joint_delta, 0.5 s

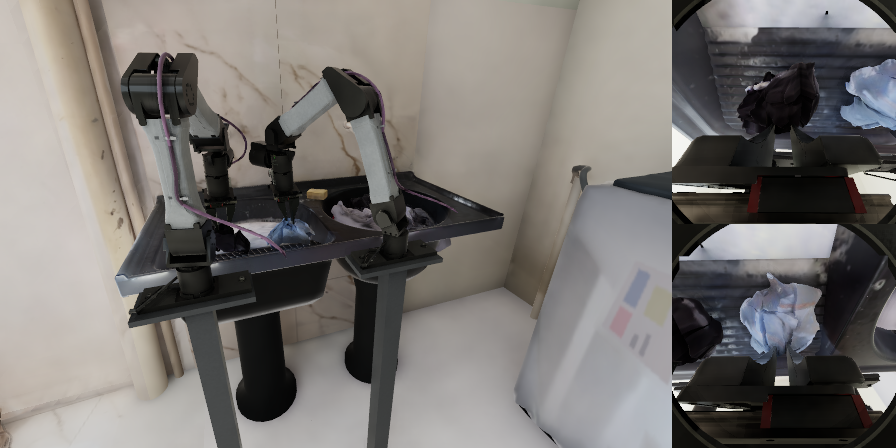R joints 40 109 75 -53 6 40, 249 -13 35, 10 -4 -99, 0 -100 4, 15. L joints -14 90 55 -50 -3 -14, 236 173 42, 10 4 -99, 1 -100 -4, 23. Camera -583 138 384, 86 -31 -40, -34 -94 0

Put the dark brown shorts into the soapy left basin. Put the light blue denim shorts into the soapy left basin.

R495475526484503488485 L502477525489504502477
